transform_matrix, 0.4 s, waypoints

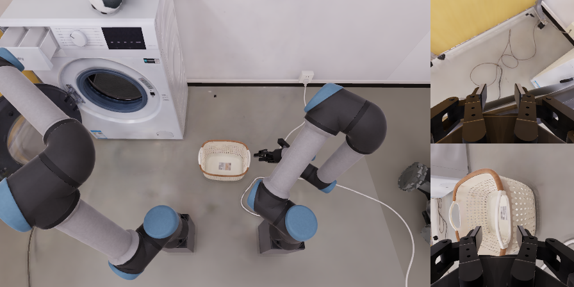R 407 -180 201, 22 74 -63, -8 -64 -77, 47. L 371 924 733, 26 36 -90, 82 -57 1, 38. Camera -153 42 1373, 48 2 -87, 1 -100 -1
right matrix: 0.973 -0.076 0.218 0.407 -0.216 -0.636 0.741 -0.180 0.082 -0.768 -0.635 0.201; gripper: 0.047
left matrix: 0.513 0.818 0.259 0.371 0.736 -0.575 0.358 0.924 0.442 0.007 -0.897 0.733; gripper: 0.038

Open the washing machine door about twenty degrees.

right matrix: 0.973 -0.076 0.217 0.407 -0.215 -0.635 0.742 -0.181 0.082 -0.768 -0.635 0.201; gripper: 0.046
left matrix: 0.477 0.850 0.223 0.371 0.771 -0.526 0.358 0.952 0.422 0.001 -0.907 0.723
